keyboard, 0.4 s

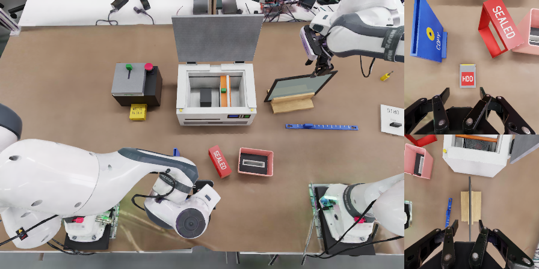R 414 694 506, 1 100 -3, -14 3 99, 55. L -38 871 8, 0 99 15, 100 0 -1, 76. Camera 938, -2 95 32, 100 2 0

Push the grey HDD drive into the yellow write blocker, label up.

L> d1 f23 w3 x1
